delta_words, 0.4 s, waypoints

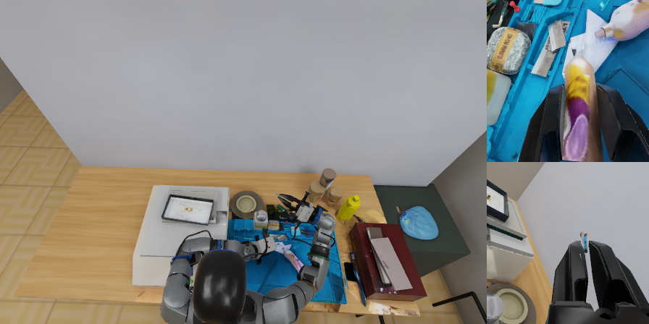R 154 762 460, -87 -15 47, 44 -66 61, 7. L 126 989 367, 64 66 39, 31 24 -92, 24. Camera 1035, 2 78 63, 100 -3 0

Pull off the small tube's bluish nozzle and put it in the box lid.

R right 0 close 7 L left 2 down 1 away 3 ccw 1 close 24
